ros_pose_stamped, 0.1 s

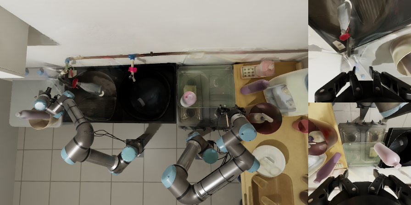R 368 -371 437, 48 0 -88, 0 100 -1, 88. L 489 1028 213, 41 44 -80, -86 48 -18, 50. Camera 299 3 1531, 8 9 -99, 1 -100 -9
right_pose: {position: {x: 0.3682, y: -0.3711, z: 0.4366}, orientation: {x: -0.003, y: 0.968, z: -0.003, w: 0.249}}
right_gripper: {position: 0.0876}
left_pose: {position: {x: 0.4893, y: 1.0281, z: 0.2128}, orientation: {x: -0.501, y: 0.805, z: 0.082, w: 0.307}}
left_gripper: {position: 0.0498}

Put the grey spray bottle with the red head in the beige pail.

left_pose: {position: {x: 0.5459, y: 0.9497, z: 0.1210}, orientation: {x: -0.541, y: 0.803, z: 0.058, w: 0.244}}
